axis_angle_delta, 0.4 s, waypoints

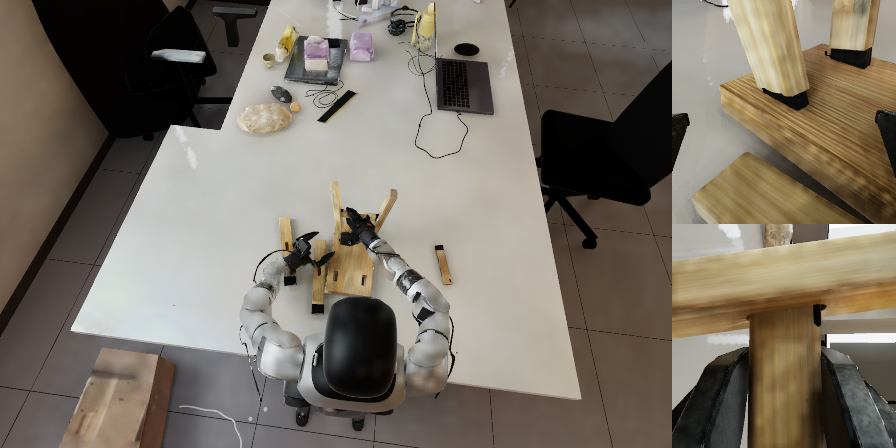R 451 35 132, 79 59 -14, 17 1 99, 26. L 387 99 53, 67 -74 -10, -74 -67 0, 77. Camera -146 40 1057, 52 3 -86, 9 -100 3

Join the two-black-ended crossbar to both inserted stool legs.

right position: -0.2 -0.1 -1.9; rotation: -0.42 0.91 -0.01 3.2; gripper: 0.0
left position: 0.0 0.0 0.0; gripper: 7.8
